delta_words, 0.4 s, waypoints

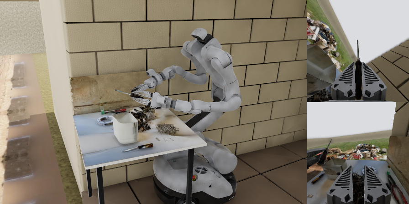R -136 600 1868, -78 28 -56, -56 10 82, 46. L -122 553 1632, -98 -19 11, 22 -87 44, 26. Camera 827, 0 34 94, 100 0 0

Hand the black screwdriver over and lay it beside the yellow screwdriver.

R left 84 down 59 away 93 tipaway 8 cw 15 tipright 1 open 1 L right 46 up 6 near 77 tipnear 21 ccw 4 tipright 15 close 26
